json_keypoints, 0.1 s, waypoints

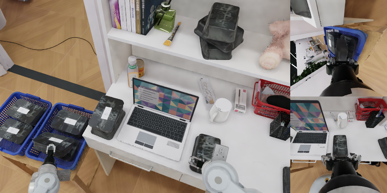R 442 -211 96, 46 -3 -89, -6 -100 0, 102. L 376 503 -59, 67 49 -56, -65 2 -76, 49. Camera 87 -55 1003, 55 16 -82, 27 -96 0
{"right": {"points": [386.9, -207.8, 202.4, 445.1, -150.1, 95.6, 438.2, -271.5, 95.6]}, "left": {"points": [295.3, 444.5, 8.3, 353.4, 503.8, -84.8, 397.9, 502.7, -32.4]}}

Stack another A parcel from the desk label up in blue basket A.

{"right": {"points": [386.3, -208.4, 199.4, 443.8, -150.9, 92.2, 437.2, -272.5, 92.6]}, "left": {"points": [296.2, 441.4, 4.6, 368.3, 500.3, -72.2, 385.0, 500.0, -52.4]}}
